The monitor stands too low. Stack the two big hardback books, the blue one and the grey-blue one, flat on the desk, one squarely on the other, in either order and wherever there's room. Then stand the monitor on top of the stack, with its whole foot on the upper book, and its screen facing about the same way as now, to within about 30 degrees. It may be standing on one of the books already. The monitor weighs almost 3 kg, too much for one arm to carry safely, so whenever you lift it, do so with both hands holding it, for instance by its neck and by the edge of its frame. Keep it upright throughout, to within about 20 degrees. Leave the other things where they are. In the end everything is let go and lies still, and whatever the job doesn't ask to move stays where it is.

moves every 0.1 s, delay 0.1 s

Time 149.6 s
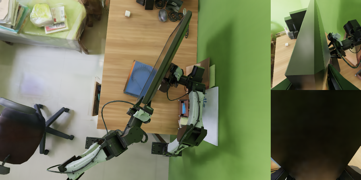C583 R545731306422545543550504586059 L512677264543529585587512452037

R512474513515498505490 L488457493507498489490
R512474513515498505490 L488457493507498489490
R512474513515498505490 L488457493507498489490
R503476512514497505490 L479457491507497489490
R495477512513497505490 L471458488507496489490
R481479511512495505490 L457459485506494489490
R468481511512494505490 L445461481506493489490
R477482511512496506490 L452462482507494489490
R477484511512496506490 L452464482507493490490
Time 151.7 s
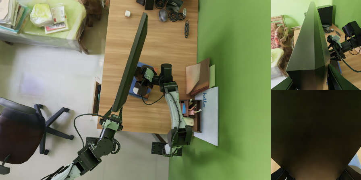C583 R504731301416548526534507594059 L479675256529528592594509467037

R504492532514503506490 L474475489507496493490
R504493533514502506490 L475475490507495494490
R508493533514503506490 L478475491507496494490
R508494534514503506490 L478476491507496494490
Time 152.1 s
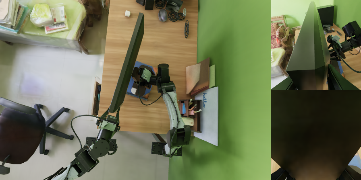C583 R500731301416548525533507594059 L476675256528527592594509468037

R507495535514503506490 L478477492507496494490
R506496535514503506490 L477478491507495494490
R507496535514503506490 L478478492507495494490
R509495536514503506490 L480477492507496494490
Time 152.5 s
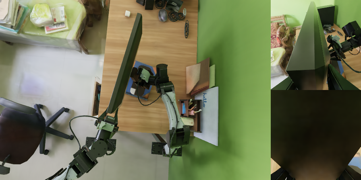C583 R498731300416549525532507594059 L474675255528527592595509469037

R511495536514503507490 L482477493507496495490
R513495536514503507490 L484477494507496495490
R513495537514503507490 L484477494507496495490
R513495537514503507490 L484477494507496495490
R513495536514503507490 L484477494507496495490
R513495537514503507490 L484477494507496495490
R513495537514503507490 L484477494507496495490
R512497539515503507490 L484480495508496495490
R511499541516503508490 L484483495509496495490
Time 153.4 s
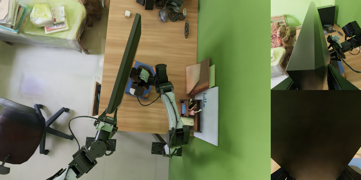C583 R498731300416549525532507595059 L473675255528527592595509469037

R510501542516503508490 L484485496510496496490
R510502542516503508490 L484486496509496496490
R510502542516503509490 L485485497509496496490
R511500541516503509490 L486483497509496496490
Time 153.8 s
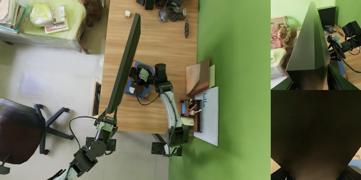C583 R497733302416548526532505595059 L472678255527525593595510470037

R512499541516504509490 L486482497509497497490
R513498541516504509490 L486480496509497496490
R513495540516504509490 L486478495509497496490
R513494539515504508490 L487476495509497496490
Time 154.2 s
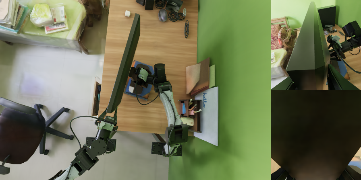C583 R496735303416547526531504595059 L472680256527524593595511470037

R514493537515504508490 L487475495508497495490
R515493537515504508490 L487475494508497495490
R515493536514504508490 L487475494508497495490
R515493536514504507490 L487475494508497495490
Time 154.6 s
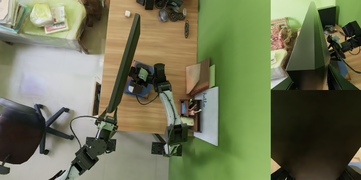C583 R496735304415546526531503595059 L472681256527524593595512470037

R515494536514504507490 L487475494508497495490
R515494536514504507490 L487475494508497495490
R516499536514504508490 L487479495507497495490
R516503536514504508490 L488484495507497495490
R516509534513504508490 L489488495507497496490
R516511532513504508490 L490490495506497496490
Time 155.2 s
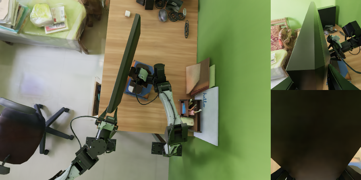C583 R496736304415546527532503595059 L472681256527524593594512470037

R516507532513504508490 L489486495506497496490
R516507531512503507490 L489485496506496496490
R516509529511503506490 L490487496506496496490
R516512527510503506490 L491488497505497497490
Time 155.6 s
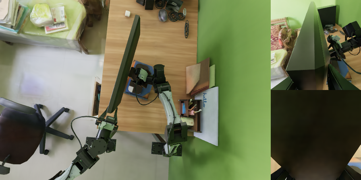C583 R495738304415544527532503595059 L472684256527523594595512470037

R515514525510503506490 L491489497505497497490
R515516524509503506490 L492490498504497497490
R515518523508503505490 L492492498504497498490
R515518523508503504490 L492492498503497498490
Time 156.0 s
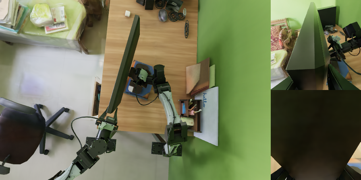C583 R495738304414543528532503595059 L472684255527522594595512470037

R515518522508503504490 L492492498503497498490
R516518522508503504490 L492492498503497498490
R516518522508503504490 L492492497503497498490
R516518522507503503490 L492492498503497498490
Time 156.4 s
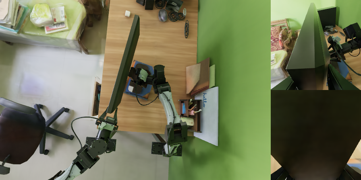C583 R495738304414542528532503595059 L472684256527521594595512470037

R516518522507503503490 L492492498502497498490
R516518522507503503490 L492492497502497498490
R516518522507503503490 L492492498502497498490
R513520519508501503490 L494493498502498499490
R510521516508499503490 L496495499
R508522513508498502490 L497496500501499499490
R508522513508498502490 L497496500
R507523511508497502490 L499497500
R505524509508496502490 L501498500501500500490
R503525507509495502490 L502498501
R501526505509493502490 L503499502501501500490
R501526505509493502490 L503499502
R502526505509493502490 L503499502
R502526505509494502490 L503500502
R502526505509494502490 L503499502
R502526505509493502490 L504499501
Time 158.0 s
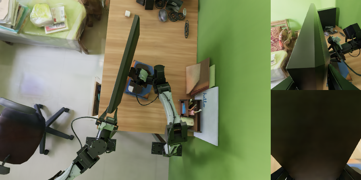C583 R495738304414542528532503595059 L472684256527521594595512470037

R502526505509493502490 L504499501
R502526505509494502490 L504500501
R501526505509494502490 L502499501
R501526505509494502490 L502499501
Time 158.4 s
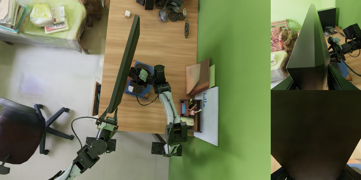C583 R495738304414542528532503595059 L472684256527520594595512470037

R501526505509493501490
R501526505509493501490 L501499500
R501526505508494501490 L501498500
R501526505508494501490
R501526505508493501490
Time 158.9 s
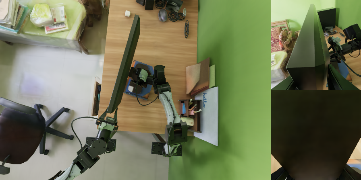C583 R495738304413541528532503595059 L472684256527520594595512470037

R501525505508494501490
R501525505508494501490
R501525505508494501490
R501525505508494500490
R501525505508494500490
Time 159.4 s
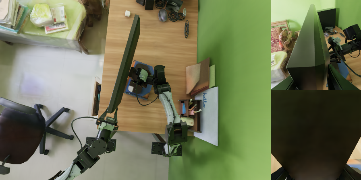C583 R495738304413540528532503595059 L472684256527520594595512470037

R501531502506494499490 L501501500500500501490
R501536500504495499490 L501502500499501501490
R502539499502495498490 L501503500
R502539499502495498490 L500503500
R502542498501495497490 L501504499
R502545496499496496490 L501505500499501502490
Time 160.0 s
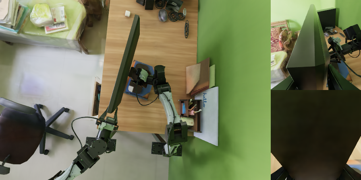C583 R495738304413540529532502595059 L472684256527520594595512470037

R502548495498496496490 L502507500498501503490
R502550494497496495490 L502507500498501503490
R502553493496496495490 L501508499498502503490
R502553493496496495490 L501507499498502503490
R502553493496496495490 L501508499498502503490
R503553493496496495490 L502508500498501503490
R503553493496496495490 L502508499498501503490
R502553493496496495490 L501508499498501503490
R502553493496496495490 L500507500498501503490
R502553493496496495490 L500507500498501503490
R502553493496496495490 L501507499498501503490
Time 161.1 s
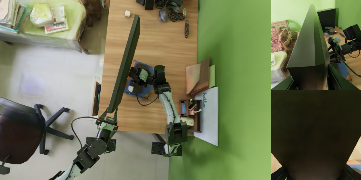C583 R495738304413540529532502595059 L472684256528520594595512470037

R502553493496496495490 L501507499498501503490
R503553493496496495490 L501507499498501503490
R503553493496496495490 L501507499498501503490
R502553493496496495490 L501507499498501503490
R502553493496496495490 L501507500498501503490
R503553493496496495490 L501506500498501502490
R503553493496496495490 L501506500
R502553493496496495490 L501506500
R502553493496496495490 L501506500
R502553493496496495490 L501506500
R503553493496496495490 L501506500
